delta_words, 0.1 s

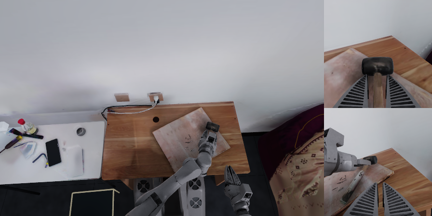R 365 1213 259, -3 37 93, 95 29 -8, 11. L 295 1250 486, 31 59 74, 92 1 -39, 42. Camera 1302, -1 88 47, 100 1 0

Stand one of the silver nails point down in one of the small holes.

R right 0 open 1 L left 4 up 20 near 14 tipnear 1 open 2
